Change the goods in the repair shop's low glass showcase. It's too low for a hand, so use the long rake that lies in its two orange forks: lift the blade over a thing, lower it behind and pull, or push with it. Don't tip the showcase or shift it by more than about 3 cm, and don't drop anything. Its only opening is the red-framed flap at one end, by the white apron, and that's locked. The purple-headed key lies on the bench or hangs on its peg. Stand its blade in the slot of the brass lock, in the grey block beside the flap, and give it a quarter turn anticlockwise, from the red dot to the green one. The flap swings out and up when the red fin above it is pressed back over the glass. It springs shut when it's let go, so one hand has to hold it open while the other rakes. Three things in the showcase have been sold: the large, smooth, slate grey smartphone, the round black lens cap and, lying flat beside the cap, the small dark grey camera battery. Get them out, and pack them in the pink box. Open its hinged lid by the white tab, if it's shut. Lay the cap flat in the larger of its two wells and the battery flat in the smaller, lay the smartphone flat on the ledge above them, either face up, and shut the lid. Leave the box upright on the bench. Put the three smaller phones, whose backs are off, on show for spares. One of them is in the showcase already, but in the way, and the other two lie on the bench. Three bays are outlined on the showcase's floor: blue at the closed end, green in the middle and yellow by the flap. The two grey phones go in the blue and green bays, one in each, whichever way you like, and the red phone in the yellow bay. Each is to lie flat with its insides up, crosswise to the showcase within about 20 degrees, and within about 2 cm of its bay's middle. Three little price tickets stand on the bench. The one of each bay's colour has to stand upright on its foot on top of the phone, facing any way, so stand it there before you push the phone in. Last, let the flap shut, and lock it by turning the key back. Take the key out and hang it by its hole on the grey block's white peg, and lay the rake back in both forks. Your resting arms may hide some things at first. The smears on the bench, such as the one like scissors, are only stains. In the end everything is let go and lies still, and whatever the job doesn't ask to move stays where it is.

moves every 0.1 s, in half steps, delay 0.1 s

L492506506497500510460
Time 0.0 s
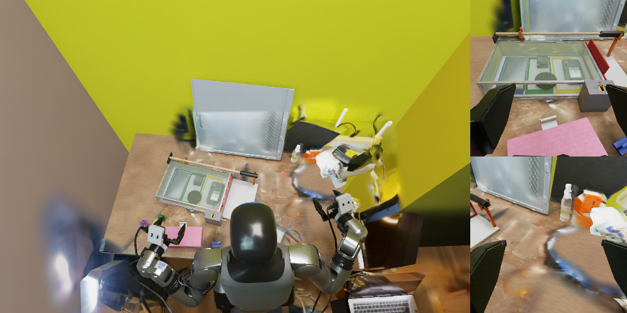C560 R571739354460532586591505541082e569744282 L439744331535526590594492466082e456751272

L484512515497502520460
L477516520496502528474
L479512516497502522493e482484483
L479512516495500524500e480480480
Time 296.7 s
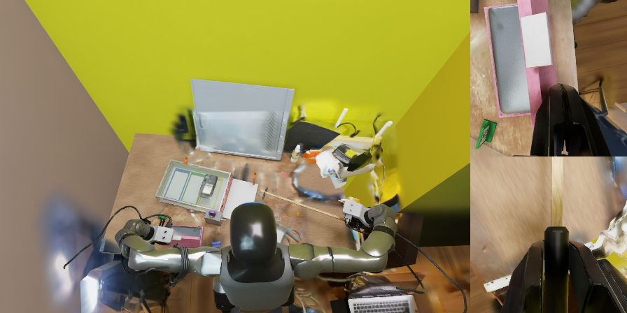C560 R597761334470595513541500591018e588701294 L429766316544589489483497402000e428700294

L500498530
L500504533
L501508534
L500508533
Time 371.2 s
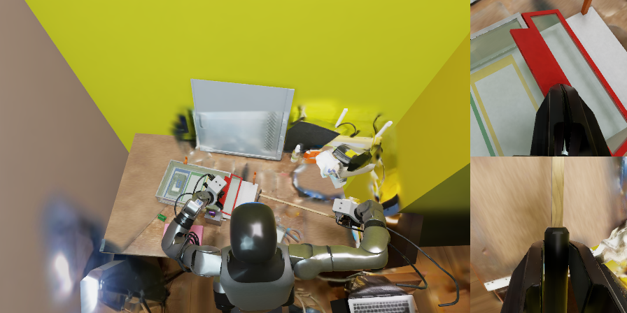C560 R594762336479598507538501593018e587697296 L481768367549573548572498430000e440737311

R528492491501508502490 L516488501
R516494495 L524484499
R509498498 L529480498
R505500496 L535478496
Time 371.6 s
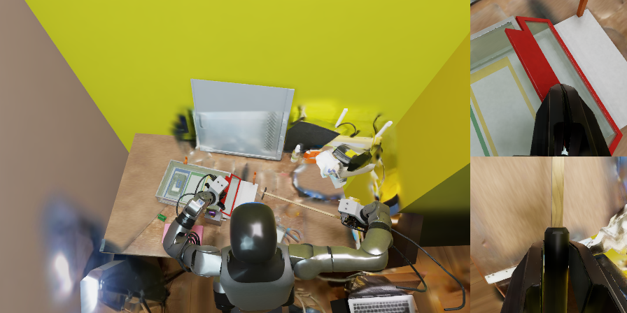C560 R597761335479597508540501592018e587698295 L483768366549573548572498430000e441738312

R504498499 L532476496
R506500498 L532474496
R504498502 L532470496
R504500499 L530474497
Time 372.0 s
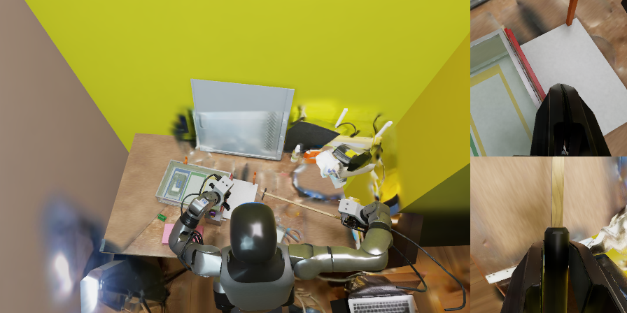C560 R597761335479597508540501592018e587698295 L488765365549573548572498431000e444740315

R505500496 L528484491504518502500
R505500496 L528494484509532508500e474466509
R505500496 L526496485509528506500e474468505
R504498499 L537496482510532503500
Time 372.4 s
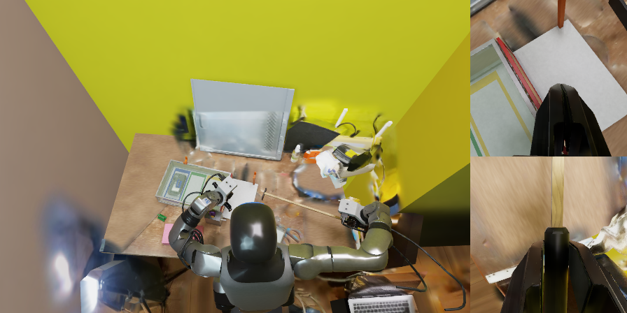C560 R597761334479597508540501592018e587698295 L489764364548575546567502426000e444738316

R503498500 L542496479510538503500
L530494487510530503500
L530498487509532506500
L532498483510538507500
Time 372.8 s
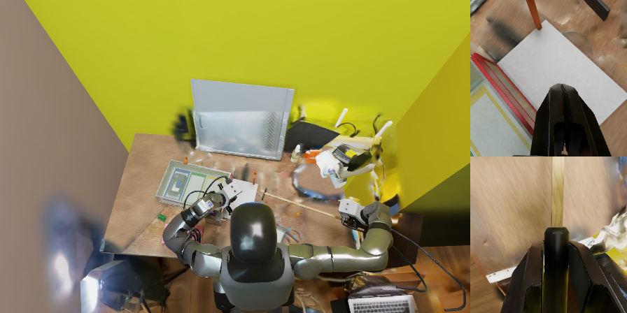C560 R597761334479597508540501592018e587698295 L493765360553576538551507414000e441734317

L526494488511530504500
L528498484511532504500
R503498500 L531498484513536508500
L524496489510528507500
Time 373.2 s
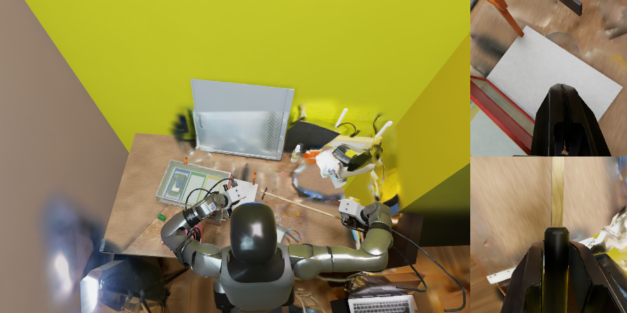C560 R597761334478597508541501591018e587698295 L496766357555577532534514407000e440731318

L526498485510530507500
L527498482510536507500
L533498480514546509500
L533500478514546512500
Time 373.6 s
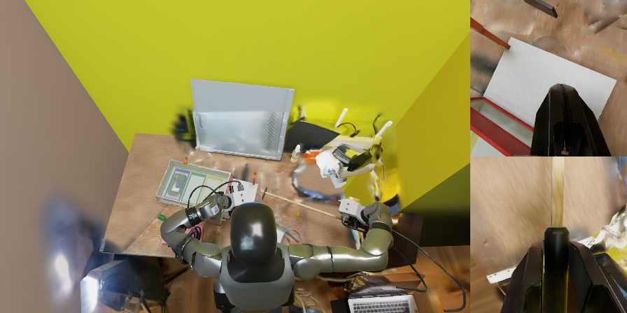C560 R597761334478597508541501591018e587698295 L499767355555579525515520403000e440728320

L525500484510532507500
L525500484508532507500
L528500481510538507500
L523496488509530506500
